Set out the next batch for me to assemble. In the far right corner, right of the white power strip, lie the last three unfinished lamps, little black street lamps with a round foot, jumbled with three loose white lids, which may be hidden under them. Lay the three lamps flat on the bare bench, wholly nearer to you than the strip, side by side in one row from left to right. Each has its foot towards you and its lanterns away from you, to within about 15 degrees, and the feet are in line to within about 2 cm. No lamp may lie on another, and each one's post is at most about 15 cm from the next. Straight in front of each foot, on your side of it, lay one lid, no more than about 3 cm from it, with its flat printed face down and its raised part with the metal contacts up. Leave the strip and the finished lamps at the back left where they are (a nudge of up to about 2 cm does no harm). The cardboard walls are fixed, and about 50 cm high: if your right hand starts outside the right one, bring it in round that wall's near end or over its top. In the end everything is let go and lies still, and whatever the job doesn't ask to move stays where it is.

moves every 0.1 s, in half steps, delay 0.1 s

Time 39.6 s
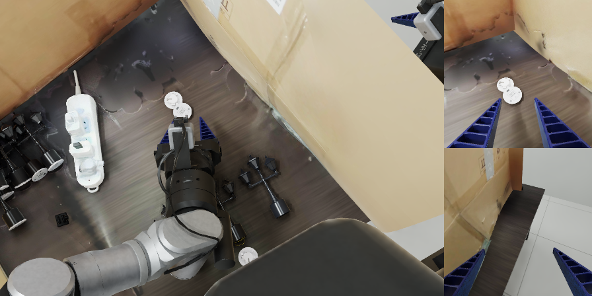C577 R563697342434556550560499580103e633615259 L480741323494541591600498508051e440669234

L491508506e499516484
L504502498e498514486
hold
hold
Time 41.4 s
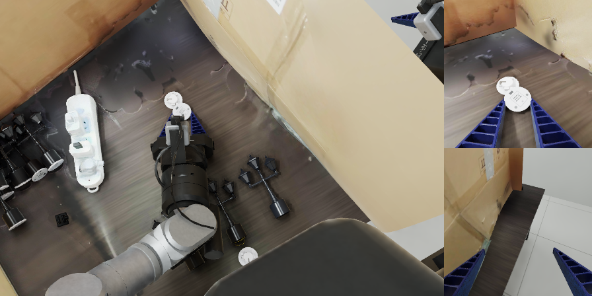C577 R563697342434556550560499580103e633615259 L477753329493536593600500508037e450679229

L500500500500500500494
L500500500500500500494
L503490500500500500494
L503478500500500500504
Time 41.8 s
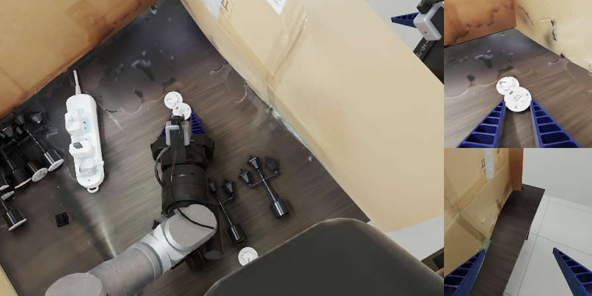C577 R563697342434556550560499580103e633615259 L477753329493536593600501507037e449679229

L500462503
L499454504
L502468504
L503486502
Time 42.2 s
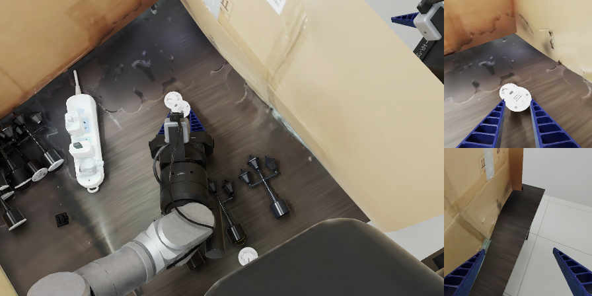C577 R563697342434556550560499580103e633615259 L477746329493537593600501508037e445677229

hold
L496498502
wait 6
L510490468483496500509
L520478436468492500500
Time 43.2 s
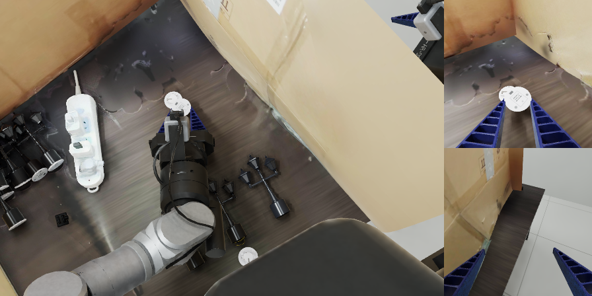C577 R563697342434556550560499580103e633615259 L477746327491539592600502509037e443675230

L546472406455492498500
L552484383442490499500
L559484377436494497500e505490513
L557484379435496496500e518500513
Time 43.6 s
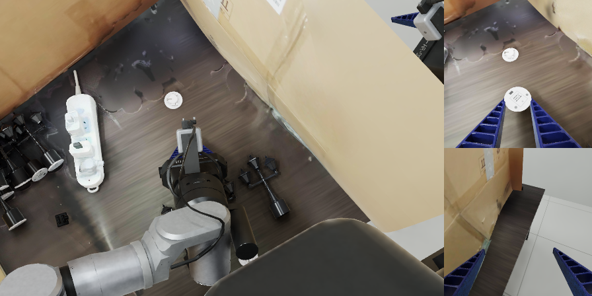C577 R563697342434556550560499580103e633615259 L483743306484570569599508515037e439669233

L554486381433500495500
L547484387432508496500
L535482390435508496500
L526486389433504495500
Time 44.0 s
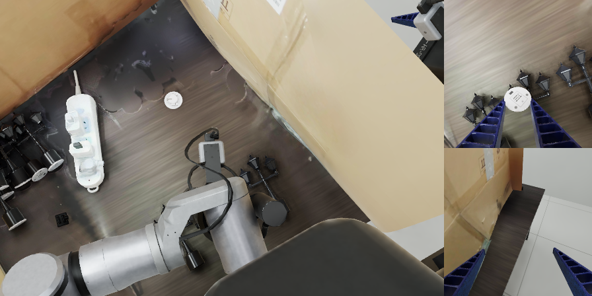C577 R563697342434556550560499580103e633615259 L492741280486596525599512508037e443668237

L516490379434494490500
L509494375435482489500e498496503
L502506367437474483500e477504484
L490512378442468482500
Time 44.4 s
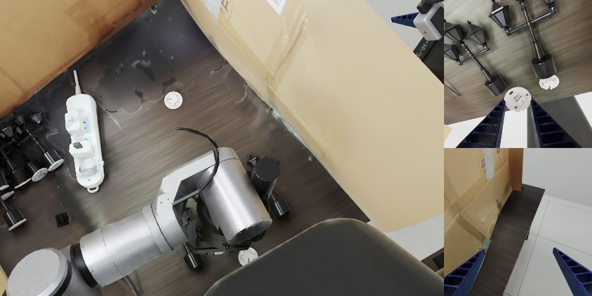C577 R563697342434556550560499580103e633615259 L496740253495597476599507509037e445668238

L488528399452470481500
L488538426461474483500
L492538465478484490500e485500490
L492536497491492496500e496486512
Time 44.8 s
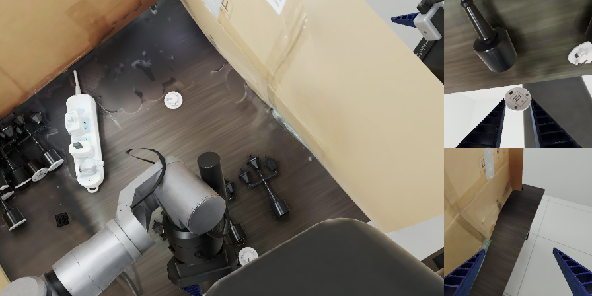C577 R563697342434556550560499580103e633615259 L494745235515584448596500527037e440673230

L487528518
L491524520
L496518524
L494518525
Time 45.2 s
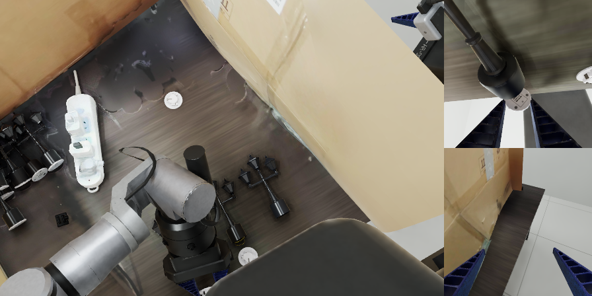C577 R563697342434556550560499580103e633615259 L492750237517582445596499528038e440671232

L495512521e510484521
L496504517e507480522
L491502516500500503514
L495502514499500502510
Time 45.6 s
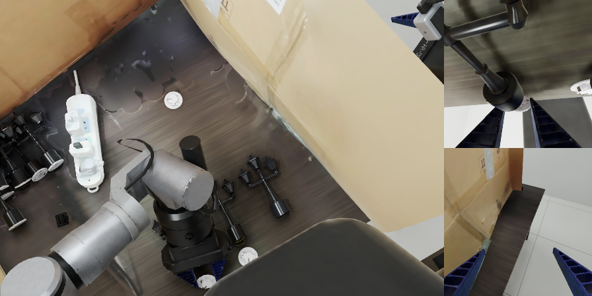C577 R563697342434556550560499580103e633615259 L490752241517582446596500529040e442669236

L499492509500502500505
L500480507
L499484504
L500494503e497488508
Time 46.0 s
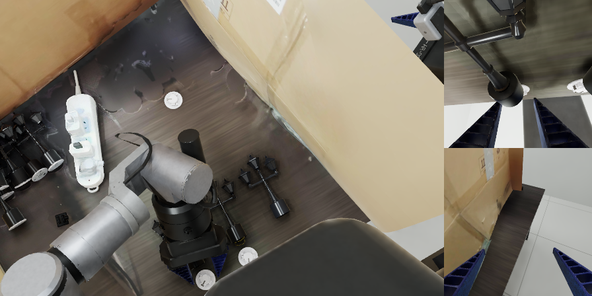C577 R563697342434556550560499580103e633615259 L490750243516582446596500529048e443667237

Le498490506
hold
hold
hold
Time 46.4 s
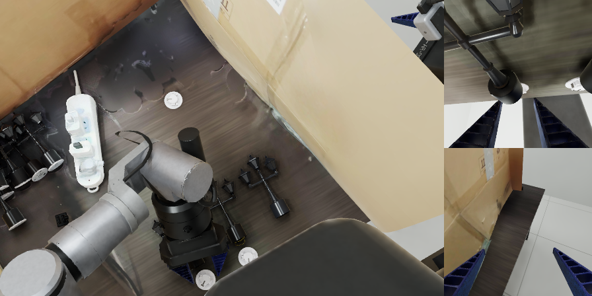C577 R563697342434556550560499580103e633615259 L490749244516582446596500528048e442666238

hold
L499480504
L499460509
L489446544513504502500
L484444572524508504500
L477468606536512508495
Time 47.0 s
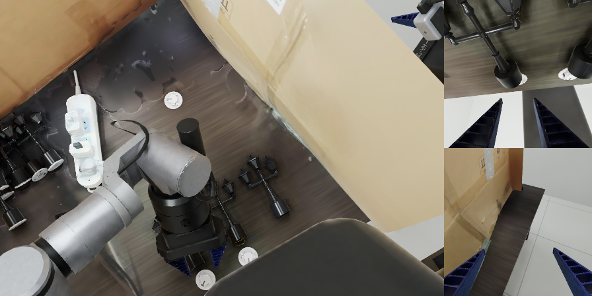C577 R563697342434556550560499580103e633615259 L488741249514585450596500527048e440661240

L473494623543514508495e508456527
L472506631548514509495e505466521
L468510629549516510495
L471506629551516507495
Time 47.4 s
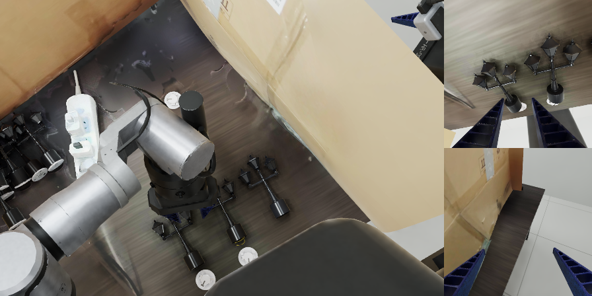C577 R563697342434556550560499580103e633615259 L483740275505598479599499517042e440653244

L471498629553516505495
L472494627553518505495
L475494627553518505495
L474496621549516503500e492520487
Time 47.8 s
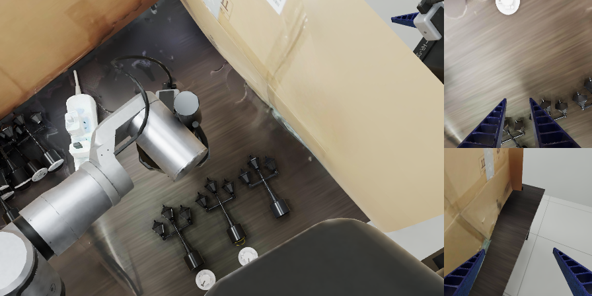C577 R563697342434556550560499580103e633615259 L477740303501598518600498504035e438651244

L474500618548516502500e494532484
L478506592537510499500
L482506571529508501500
L492506536514504500500
